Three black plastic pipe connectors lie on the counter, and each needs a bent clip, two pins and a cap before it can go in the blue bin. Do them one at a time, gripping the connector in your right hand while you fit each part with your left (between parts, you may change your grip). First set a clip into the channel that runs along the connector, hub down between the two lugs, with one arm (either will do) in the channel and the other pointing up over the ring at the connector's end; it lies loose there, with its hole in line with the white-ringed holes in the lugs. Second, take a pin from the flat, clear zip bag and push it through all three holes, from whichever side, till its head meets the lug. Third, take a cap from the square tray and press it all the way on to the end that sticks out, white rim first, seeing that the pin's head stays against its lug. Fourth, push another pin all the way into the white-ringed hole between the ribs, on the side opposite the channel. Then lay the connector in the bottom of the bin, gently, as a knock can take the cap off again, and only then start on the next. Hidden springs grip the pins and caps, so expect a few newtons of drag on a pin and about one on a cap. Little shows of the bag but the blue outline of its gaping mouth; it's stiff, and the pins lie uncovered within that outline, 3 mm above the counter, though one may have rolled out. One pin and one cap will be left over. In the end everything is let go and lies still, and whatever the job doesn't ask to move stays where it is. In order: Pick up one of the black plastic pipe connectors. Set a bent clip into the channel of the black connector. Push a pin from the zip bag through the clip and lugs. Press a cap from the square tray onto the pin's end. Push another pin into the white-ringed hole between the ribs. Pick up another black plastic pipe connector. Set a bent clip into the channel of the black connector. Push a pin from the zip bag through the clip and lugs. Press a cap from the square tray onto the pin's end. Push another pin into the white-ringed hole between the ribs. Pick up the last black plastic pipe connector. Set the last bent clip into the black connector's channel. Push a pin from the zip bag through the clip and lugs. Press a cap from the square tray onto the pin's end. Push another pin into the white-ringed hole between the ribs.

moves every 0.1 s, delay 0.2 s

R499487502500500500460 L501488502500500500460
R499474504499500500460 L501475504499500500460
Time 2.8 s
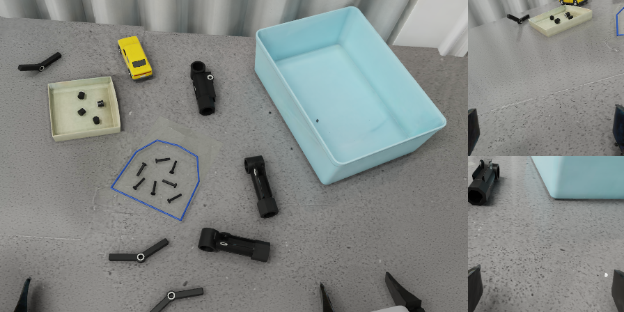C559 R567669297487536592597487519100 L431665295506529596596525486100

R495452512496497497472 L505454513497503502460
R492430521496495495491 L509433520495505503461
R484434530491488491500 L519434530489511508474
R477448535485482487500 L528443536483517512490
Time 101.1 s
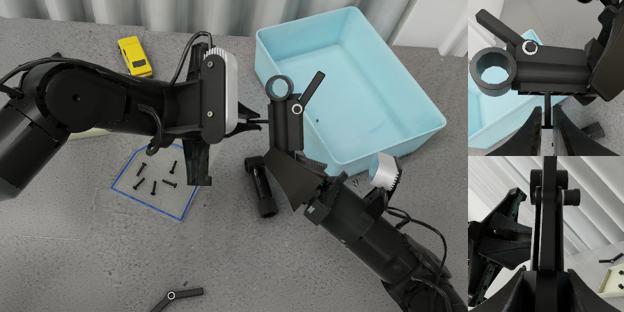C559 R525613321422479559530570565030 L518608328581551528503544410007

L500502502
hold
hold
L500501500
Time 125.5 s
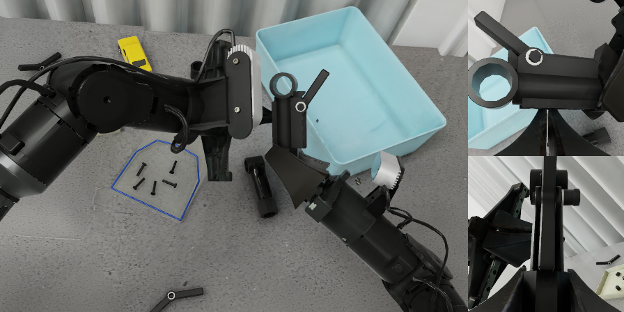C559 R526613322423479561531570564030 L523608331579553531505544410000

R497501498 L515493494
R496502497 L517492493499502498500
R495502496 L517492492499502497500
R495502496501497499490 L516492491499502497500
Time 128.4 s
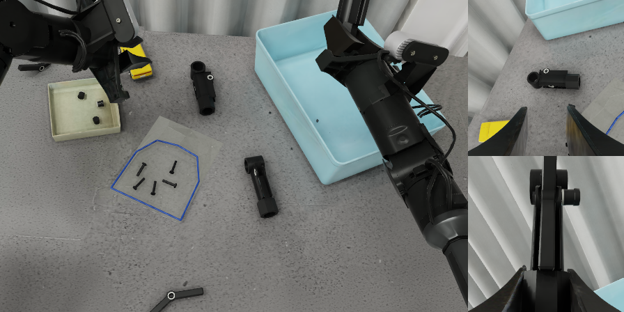C559 R551605372471498596586543527030 L477626370555565552541532415027

R549516546477519476490 L437523535494482503500
R538523535473510477490 L435524530494482503500
R529526527470503479490 L435526527494482502500
R514528516470493481490 L435528523494482502500
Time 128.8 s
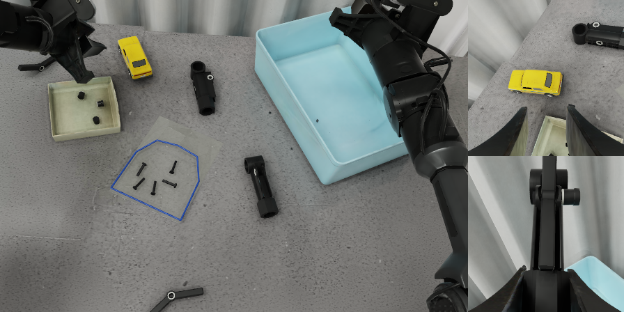C559 R566615391497527596597524496030 L457636383542571557557528423027

R505527508471487482490 L435528521494482502500
R497523499475481484490 L441528517495484503500
R493518493478479488490 L446528514496486503500
R494511489484481491490 L459525510496489502500
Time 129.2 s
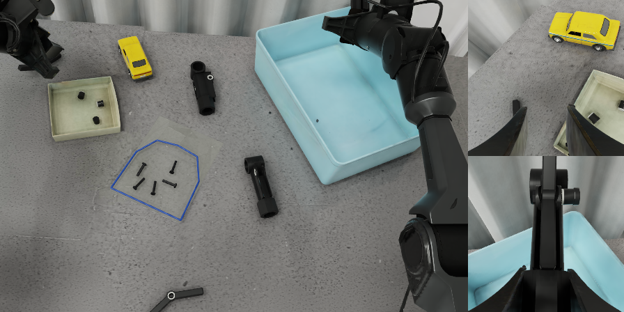C559 R568633399497562578600506500030 L435649391529577557571522433027

R495505487488483493490 L468523507497492502500
R499498487493488495490 L480516504498495502500
R503494488496492496490 L489511501499497502500
R506486490499496497490 L494503499
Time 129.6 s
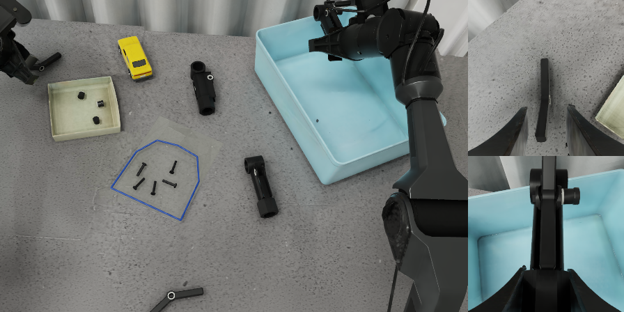C559 R563645398485579560597501522030 L422661394522581555578519441027

R509479491502499497490 L497497498
R509475492503501498490 L497492497
R510473492504501498490 L497491497
R509473492504501498490 L497491497
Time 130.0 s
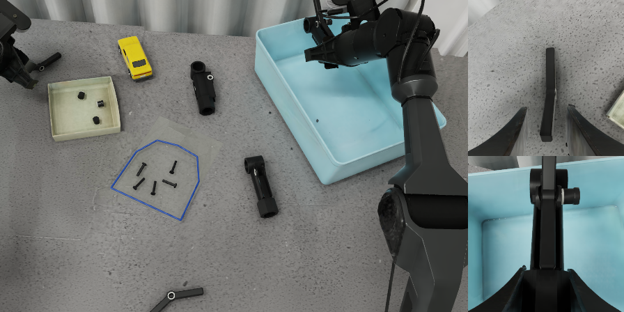C559 R562649397483582554596501529030 L421665395521582554579519442027

R509474491504501498490 L497490497
R509474491504502498490 L498490497
R509474491503502498490 L498491497
R509474492503502498490 L497490497
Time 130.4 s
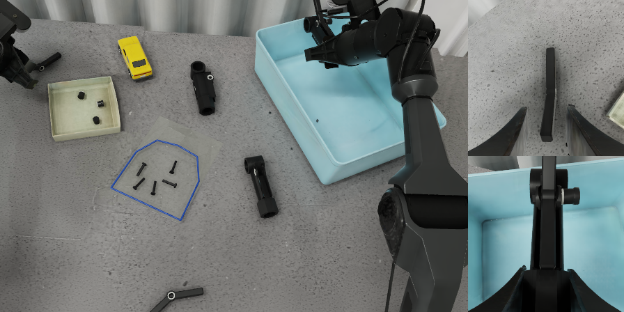C559 R562649397483582554596501529030 L421665395521582554579519442027

R509473492504502498490 L498490497
R509474491504502498490 L497490497
R509475491504502498490 L498490497
R509475491504502498490 L498490497
R509473492504502498490 L498490497
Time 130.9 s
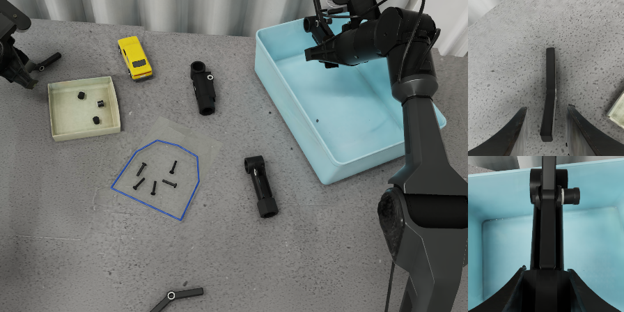C559 R562649397482582554596501529030 L421665395521582554579519442027

R509471492505502498490 L497490497
R509471492505502498490 L498491497
R510471492505502498490 L498491497
R509471492505502498490 L499491497
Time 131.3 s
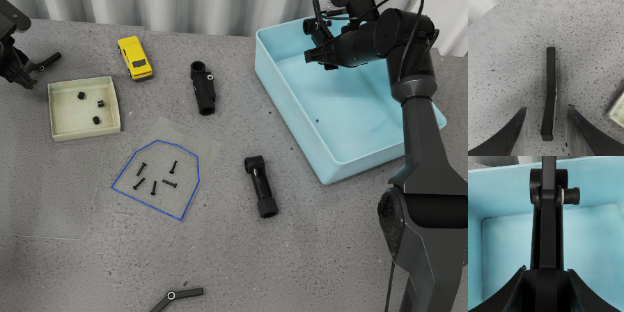C559 R562650397482583553596501529030 L421665395520582554579519442027

R509471492505502498490 L499491497
R509471492505502498490 L498490497
R509471492505502498490 L499490497
R509471492505502498490 L499490497
R509474493504502499490 L499490497
R508481495503501499490 L499490497
R505491497 L499490497
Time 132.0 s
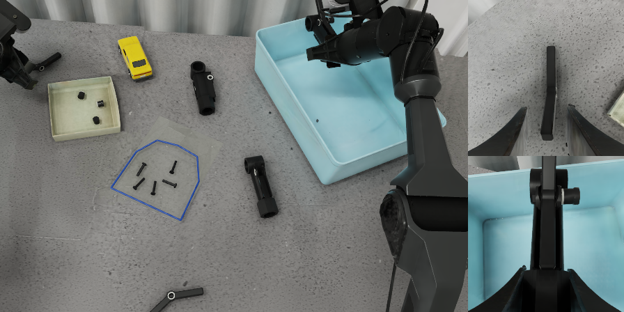C559 R562646396483581556596500529030 L421665395520582554579519442027

R502496498 L499490497
R501497498 L498490498
R501496498 L499490498
R501496498 L499490498
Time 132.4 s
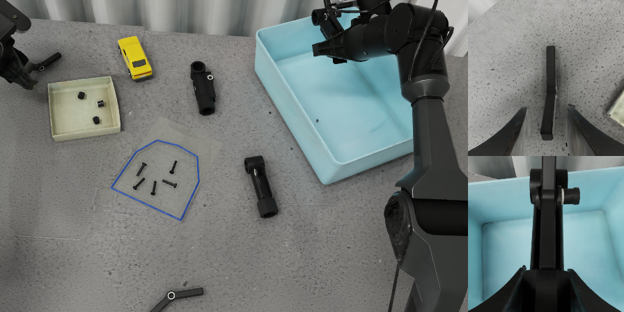C559 R564643396484580557596499528030 L421665395520582554579519442027

R501496498 L499490498
R501496499 L499490498
R501502499500500500508 L499490498
R501508500 L499491498
R501518501498500500500 L500494498
R500524503 L500497499
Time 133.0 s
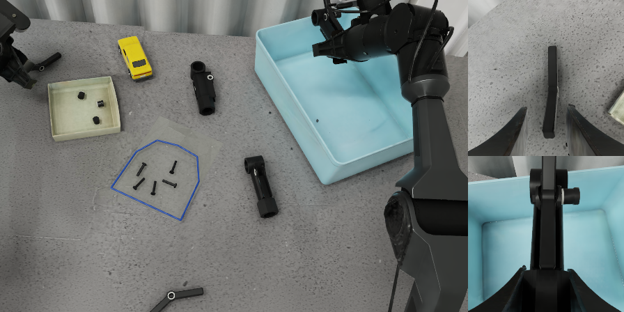C559 R564644395484581557596500528030 L420664394519582554579520442027

R499529503499499499500
R499533503499499500500
R498531502
R498529501499499500500
